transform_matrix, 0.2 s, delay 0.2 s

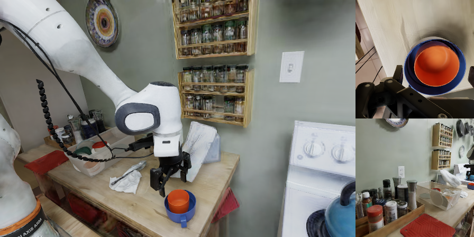R 319 -301 95, -1 0 -100, 96 -27 -1, 87. Camera -64 -598 518, 78 52 -35, 53 -85 -8
matrix: 0.266 0.964 -0.007 0.319 0.964 -0.266 0.003 -0.301 0.001 -0.008 -1.000 0.095; gripper: 0.087

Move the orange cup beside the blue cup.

matrix: 0.301 0.954 -0.002 0.326 0.954 -0.301 -0.003 -0.311 -0.003 -0.001 -1.000 0.087; gripper: 0.088
